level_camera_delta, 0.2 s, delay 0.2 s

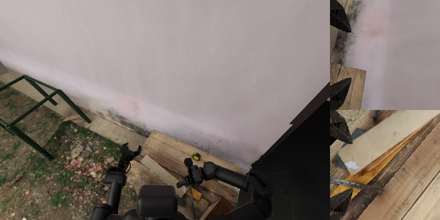R 162 1143 356, -17 98 6, 96 15 23, 95. L -236 1078 669, 16 28 95, 98 1 -17, 95. Camera 1232, 1 71 70, 100 -2 0

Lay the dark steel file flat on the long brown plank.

R534510456485510487500
